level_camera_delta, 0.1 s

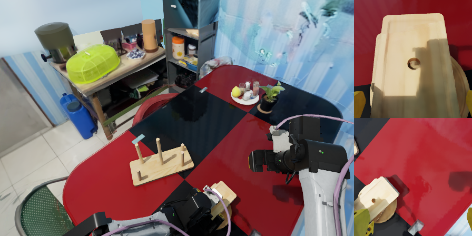R 287 552 315, -1 89 46, 100 2 -3, 94. L 103 768 259, 58 66 47, 62 0 -78, 94. Camera 852, -2 72 69, 100 3 0

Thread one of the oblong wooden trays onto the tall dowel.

L498500501500499499500
